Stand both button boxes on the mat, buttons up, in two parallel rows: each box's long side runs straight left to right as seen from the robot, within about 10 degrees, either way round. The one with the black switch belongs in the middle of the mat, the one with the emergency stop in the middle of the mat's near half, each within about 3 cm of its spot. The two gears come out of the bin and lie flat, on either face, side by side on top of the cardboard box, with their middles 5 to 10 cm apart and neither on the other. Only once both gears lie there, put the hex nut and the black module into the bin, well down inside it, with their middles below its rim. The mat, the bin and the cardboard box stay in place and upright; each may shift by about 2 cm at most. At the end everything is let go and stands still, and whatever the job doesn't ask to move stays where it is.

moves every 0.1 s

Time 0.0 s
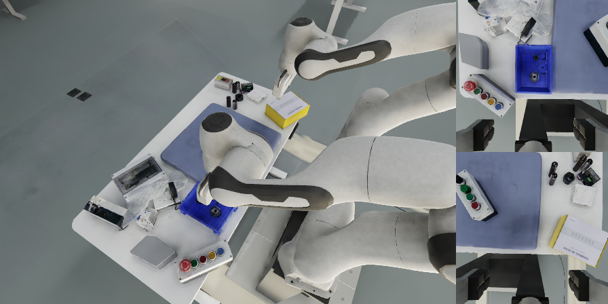C555 R559673448499600501551500586079e658588388 L495675340501600498552501586079e593589281

R490505496500497500500 L496506489500494500500
R479510491500495500500 L492512479500487500500
R461520484500490500500 L485524461500476501500
R447529478499487498500 L480535446500468501500
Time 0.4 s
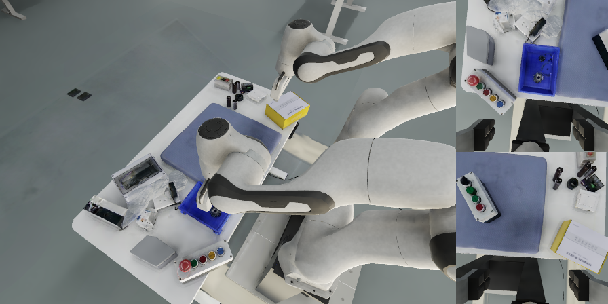C555 R554674446497600502546499589079e655587390 L493676334501600499539501592078e594588283

R433539473498484497500 L476546434500462501500
R423544471498482496500 L474553428499459500500
R417547471497481496500 L474561428499459499500
R415548471497481496500 L474567431499460499500
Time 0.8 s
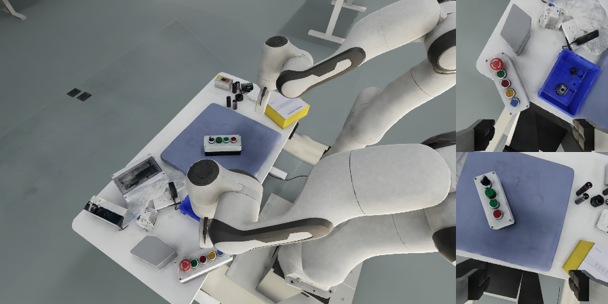C555 R535684437497600504530497595079e638583399 L485689314498600501499499600078e590586289

R414548471496481496500 L477574440499464498500
R415548472497480497500 L479579447499468497500
R418548473497480497500 L485579461498476496500
R421549475498480497500 L489576472498483496500
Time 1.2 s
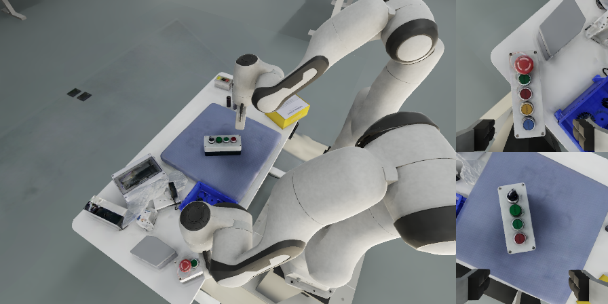C555 R512695427498600501512499599079e613583407 L480708299498600502468498595078e570582294

R433550480499483497500 L493564484498491497500
R444550485500486498500 L495552492498495497500
R462547492500490498500 L495534496499497498500
R477542497500494499500 L495519498
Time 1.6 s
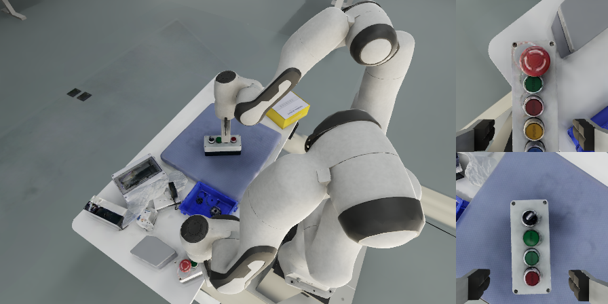C555 R497708422500600500501500600079e595589412 L479722296500600500464500593078e552582296

R487528500500496499500 L495509499
R493516501500497500500 L496505500
R495507502 L497504500
R496503502 L498504500
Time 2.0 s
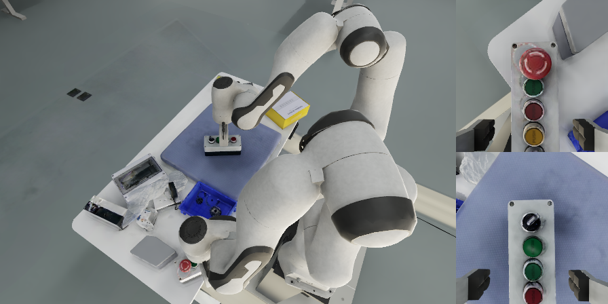C555 R496713422500600499500501600079e590592414 L479723296500600500463500593078e550583297

R497503502 L499505500
R498504502 L499505500
R498504502 L499504500
R498504501 L499503500
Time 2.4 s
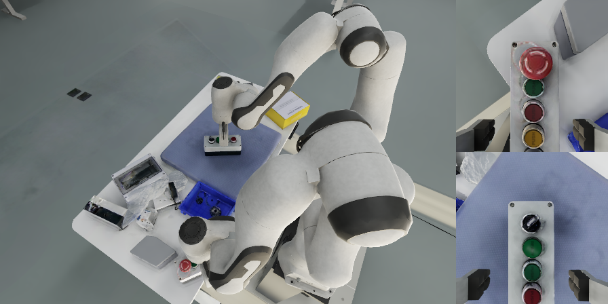C555 R495713422500600500498500600079e590592414 L478724296500600500462500592078e549583297

R498504501
R498503501
R499502501
hold
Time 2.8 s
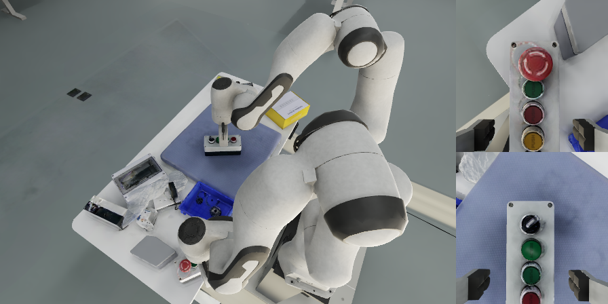C555 R495714422500600500497500600079e589593414 L478724296500600500462500592078e548583297

hold
hold
hold
hold
